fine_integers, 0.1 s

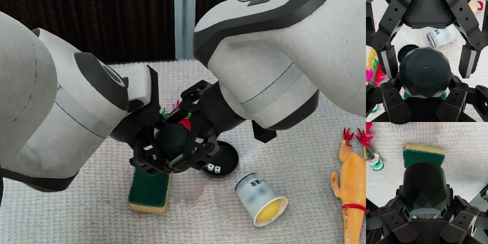R 379 22 170, -4 66 -75, -100 -4 2, 85. L 383 31 144, 2 -57 -82, -100 -4 0, 69. Camera -121 19 955, 57 -2 -82, -3 -100 0
37933,2176,17018,-18465,17853,7149,8461,38340,3074,14427,19095,-18419,6053,6896

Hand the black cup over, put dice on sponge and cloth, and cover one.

38167,1306,16334,-18495,17922,6808,8478,38319,3063,14422,19099,-18399,6042,5000
